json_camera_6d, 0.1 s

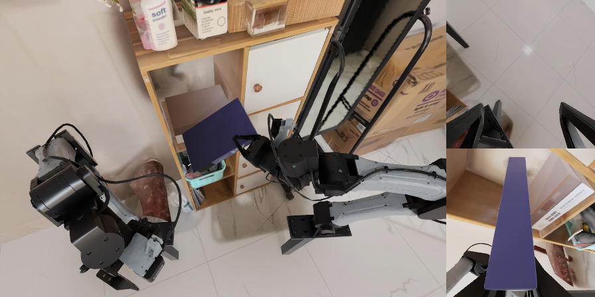R 44 -20 589, -68 -45 58, 46 35 82, 22. L -164 254 488, 39 77 51, -44 64 -62, 83. Camera 1392, -2 -54 -84
{"right": {"position": [0.044, -0.020, 0.589], "rotation": [0.570, -0.821, 0.038, 0.456, 0.354, 0.816], "gripper": 0.022}, "left": {"position": [-0.164, 0.254, 0.488], "rotation": [0.809, -0.012, -0.588, -0.444, 0.642, -0.625], "gripper": 0.083}}

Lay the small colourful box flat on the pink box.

{"right": {"position": [0.047, -0.027, 0.574], "rotation": [0.584, -0.809, 0.065, 0.409, 0.363, 0.838], "gripper": 0.000}, "left": {"position": [-0.165, 0.256, 0.491], "rotation": [0.817, -0.007, -0.577, -0.436, 0.647, -0.625], "gripper": 0.084}}
